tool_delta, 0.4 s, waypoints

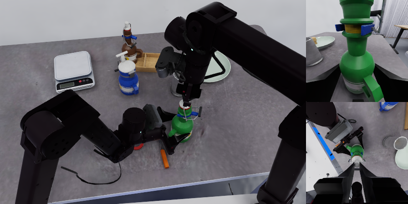R 92 513 405, -7 100 0, 27 2 96, 13. L 90 660 404, 91 22 35, 35 1 -94, 70. Camera 717, 0 80 60, 100 0 0

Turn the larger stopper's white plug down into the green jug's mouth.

R499499505501498501540 L500500500500500500459
